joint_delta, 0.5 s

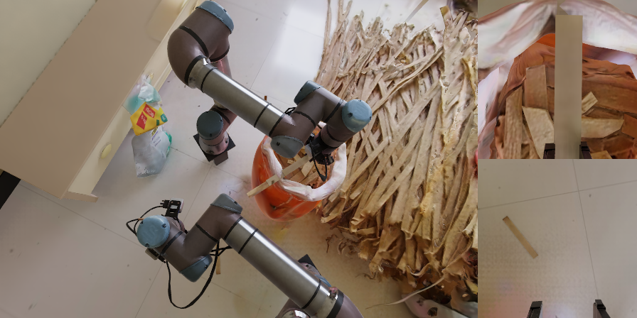R joints 199 -84 92 -98 -89 87, -299 66 572, 0 0 -100, -38 93 0, 46. L joints 21 -99 99 -88 -98 -68, 244 37 614, -14 -2 -99, -1 100 -1, 23. Camera -113 -28 1490, 14 22 -97, 85 -53 0

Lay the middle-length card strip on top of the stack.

R500500500500500500501 L499499511491500499477
